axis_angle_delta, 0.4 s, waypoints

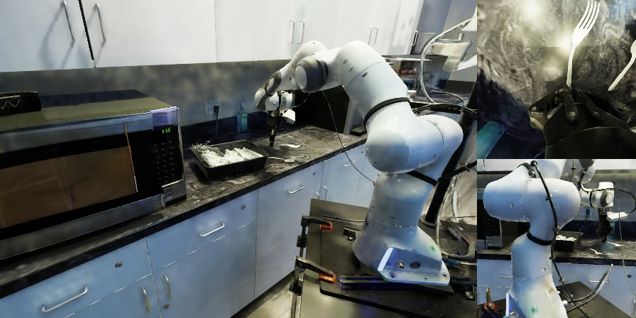R 422 -643 39, 6 -9 -99, -10 99 -9, 10. Camera 230 618 511, 26 -87 -41, -96 -29 0

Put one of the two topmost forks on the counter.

position: 0.9 -0.5 -1.9; rotation: -0.45 -0.40 0.79 3.0; gripper: 0.0
